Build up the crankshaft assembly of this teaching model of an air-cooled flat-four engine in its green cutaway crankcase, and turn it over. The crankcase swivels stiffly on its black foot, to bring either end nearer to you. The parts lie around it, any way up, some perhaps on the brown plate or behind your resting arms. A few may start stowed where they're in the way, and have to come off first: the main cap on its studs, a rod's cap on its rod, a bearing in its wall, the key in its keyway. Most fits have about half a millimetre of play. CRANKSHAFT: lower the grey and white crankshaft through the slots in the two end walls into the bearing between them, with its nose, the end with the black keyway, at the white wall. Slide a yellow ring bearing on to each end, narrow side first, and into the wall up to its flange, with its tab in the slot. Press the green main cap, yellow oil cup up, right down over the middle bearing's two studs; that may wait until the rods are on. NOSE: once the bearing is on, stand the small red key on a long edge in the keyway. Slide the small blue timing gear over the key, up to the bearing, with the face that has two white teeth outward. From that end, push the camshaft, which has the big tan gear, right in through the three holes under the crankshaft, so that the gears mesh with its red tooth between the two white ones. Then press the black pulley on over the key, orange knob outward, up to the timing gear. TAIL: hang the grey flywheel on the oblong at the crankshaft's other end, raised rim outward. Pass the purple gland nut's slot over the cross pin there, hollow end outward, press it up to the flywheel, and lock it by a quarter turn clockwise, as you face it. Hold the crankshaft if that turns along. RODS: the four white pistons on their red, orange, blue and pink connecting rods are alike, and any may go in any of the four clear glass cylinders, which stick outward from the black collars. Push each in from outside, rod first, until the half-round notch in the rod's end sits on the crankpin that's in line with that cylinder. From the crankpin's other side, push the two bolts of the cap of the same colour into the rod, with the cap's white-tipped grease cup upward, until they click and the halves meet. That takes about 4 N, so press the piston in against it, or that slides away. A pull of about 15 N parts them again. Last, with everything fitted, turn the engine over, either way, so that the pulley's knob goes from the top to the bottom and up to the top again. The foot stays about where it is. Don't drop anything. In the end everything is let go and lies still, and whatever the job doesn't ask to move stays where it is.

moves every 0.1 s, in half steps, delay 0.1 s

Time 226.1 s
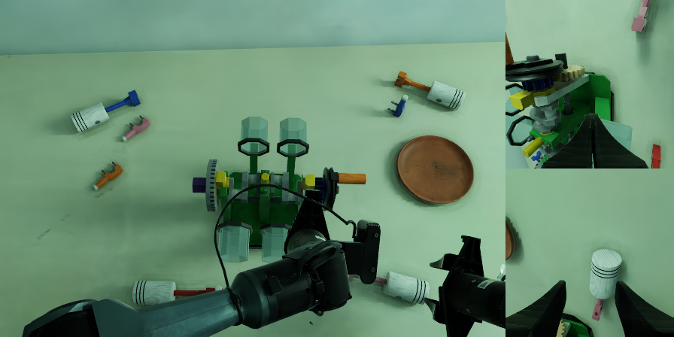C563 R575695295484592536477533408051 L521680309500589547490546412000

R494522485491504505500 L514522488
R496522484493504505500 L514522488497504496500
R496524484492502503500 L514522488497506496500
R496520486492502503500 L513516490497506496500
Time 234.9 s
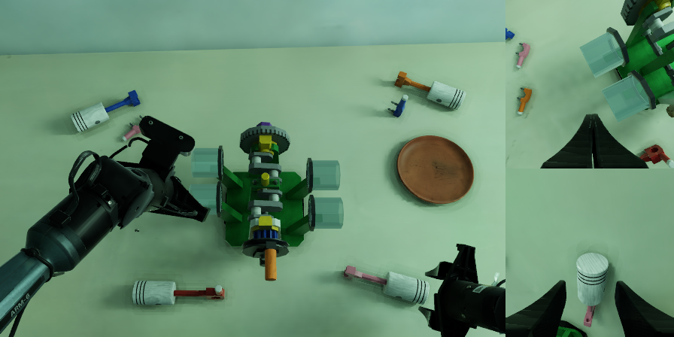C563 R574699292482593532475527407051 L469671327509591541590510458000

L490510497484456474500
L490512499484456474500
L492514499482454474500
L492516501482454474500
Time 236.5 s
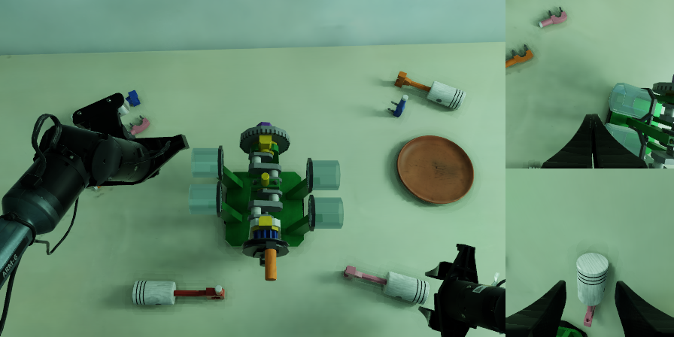C563 R574699292482593532475527407051 L462670336515591539593473527000

L508518483489498495500
L506516485492498497500
L502514488494500499500
L501510492
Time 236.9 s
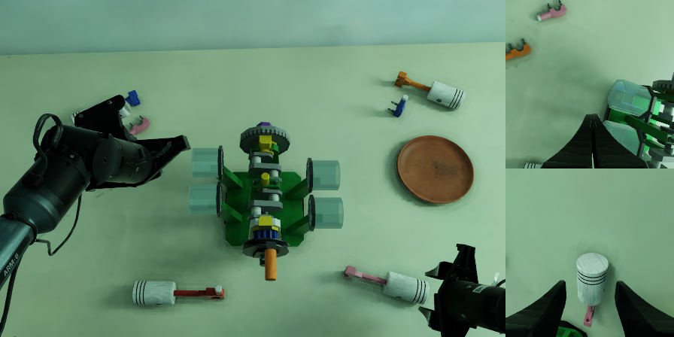C563 R574699292482593532475527407051 L463671335516592536592472529000

L499508494
L499504496
hold
hold
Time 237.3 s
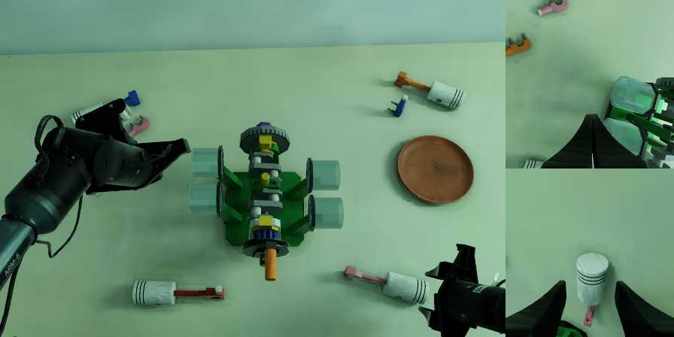C563 R574699292482593532475527407051 L463672334517592535592473529000

hold
L495500509497486494500
L488502518494472487500
L486502526491460481500
L485500533493456477500
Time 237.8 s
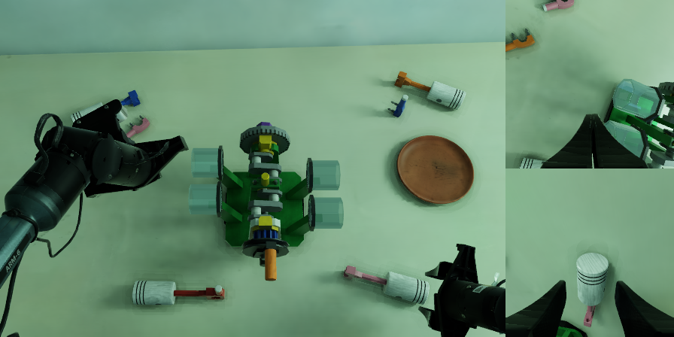C563 R574699292482593532475527407051 L461673335517593533588471537000

L485498535493456477500
L485500535493458477500
L483500537493458479500
L483502537491458479500
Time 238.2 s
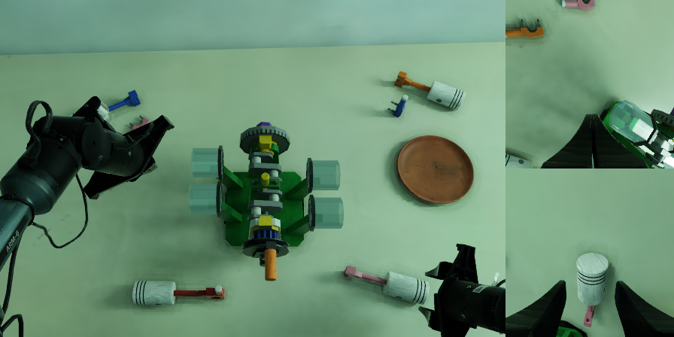C563 R574699292482593532475527407051 L459675339519593532572464559000

L481504537491456477500
L481506537491456477500
L479506535491456477500
L479508537491458479500
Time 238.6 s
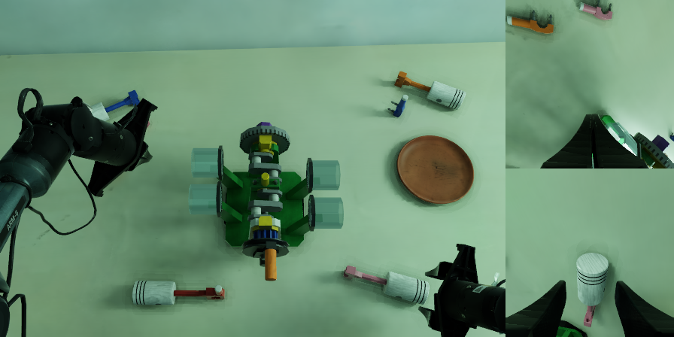C563 R574699292482593532475527407051 L455677345522592531551462577000

L477510538491458479500
L477512538489458479500
L477514538489458477500
L475514538489458477500
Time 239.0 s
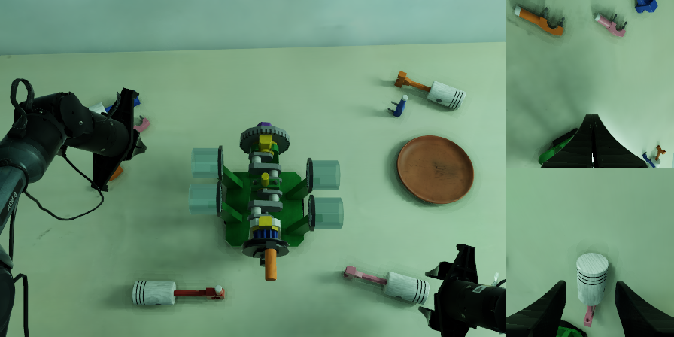C563 R574699292482593532475527407051 L452680350525592531527463589000

L473514538489458479500
L473516536489458479500
L473516536489458479500
L471518537489458477500
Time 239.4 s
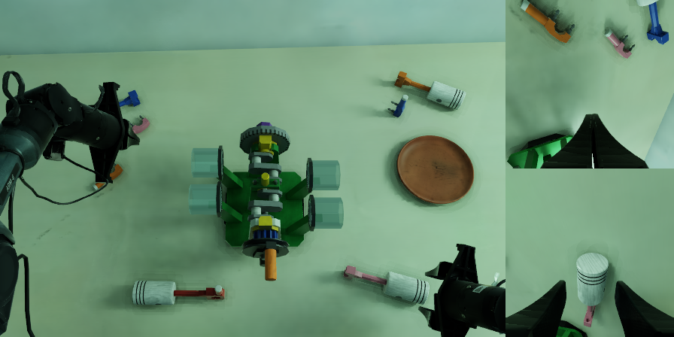C563 R574699292482593532475527407051 L447685355528591530501468595000

L471518535489456477500
L469518535489456477500
L469518535489458479500
L467520535489458479500
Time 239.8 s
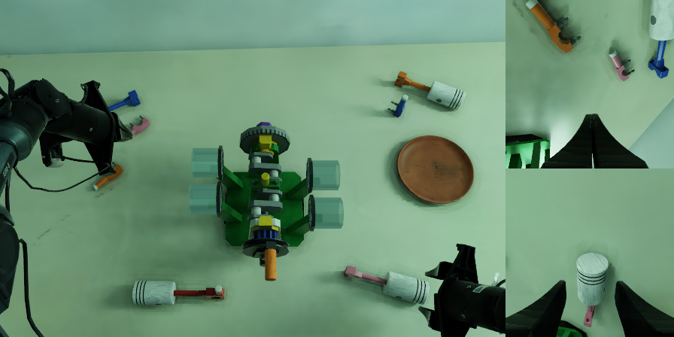C563 R574699292482593532475527407051 L442689360531590531474477594000

L467520535489458479520
L466522533489458477520
L466524531491458477517
L470522529491462479505
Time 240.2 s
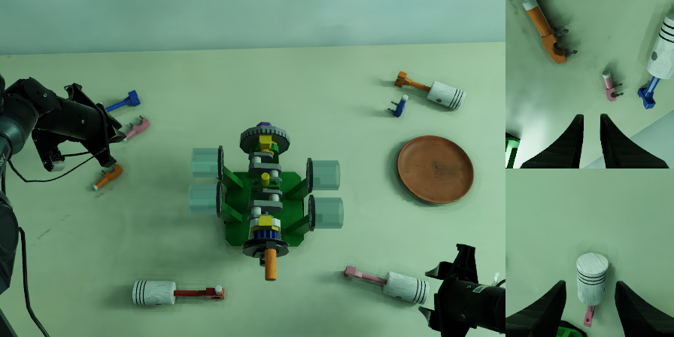C563 R574699292482593532475527407051 L437695365533589532451488586020

L477516525494470485500
L485512522497480490500
L493512521499486494500
L495510521501488496500
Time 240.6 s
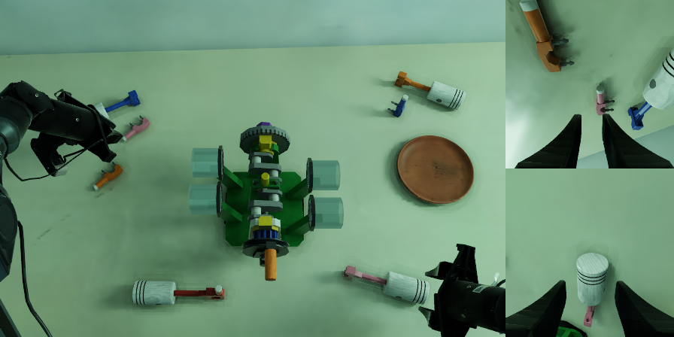C563 R574699292482593532475527407051 L434699367536588532438497578023

L495508519501490496500
L495506521501490496500
L493506521502490498500
L493506521502490498500
